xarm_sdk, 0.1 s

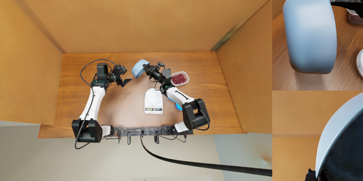R 447 -22 247, 70 71 -5, -5 -2 -100, 4. L 385 105 242, 45 -77 -46, -87 -49 -2, 95. Camera 36 43 898, 33 0 -95, -2 -100 -1
right.set_servo_cartesian([447.3, -22.1, 247.2, -92.9, 1.3, -44.5])
right.set_gripper_position(33)
left.set_servo_cartesian([385.1, 105.1, 242.0, -177.2, -62.4, -63.0])
left.set_gripper_position(845)

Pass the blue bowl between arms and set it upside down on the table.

right.set_servo_cartesian([447.4, -22.1, 249.3, -92.4, 1.0, -44.5])
right.set_gripper_position(0)
left.set_servo_cartesian([385.2, 105.1, 242.1, -177.2, -62.4, -63.0])
left.set_gripper_position(848)
